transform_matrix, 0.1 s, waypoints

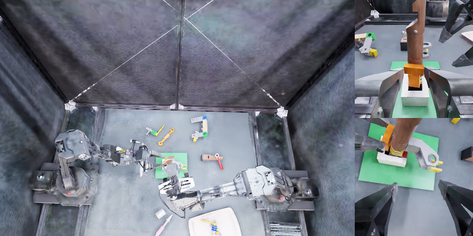R 41 -8 87, 65 -1 -76, 20 -96 19, 59. L 107 61 87, 5 -97 -24, -100 -5 -1, 28. Camera -214 17 1256, 43 -1 -90, 2 -100 3
right matrix: 0.734 0.203 0.649 0.041 0.278 -0.960 -0.014 -0.008 0.620 0.191 -0.761 0.087; gripper: 0.059
left matrix: 0.002 -0.999 0.047 0.107 -0.242 -0.046 -0.969 0.061 0.970 -0.009 -0.242 0.087; gripper: 0.028

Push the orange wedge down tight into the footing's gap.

right matrix: 0.734 0.204 0.648 0.042 0.282 -0.959 -0.017 -0.008 0.618 0.195 -0.761 0.087
left matrix: 0.005 -0.999 0.044 0.105 -0.250 -0.044 -0.967 0.062 0.968 -0.007 -0.250 0.085; gripper: 0.000
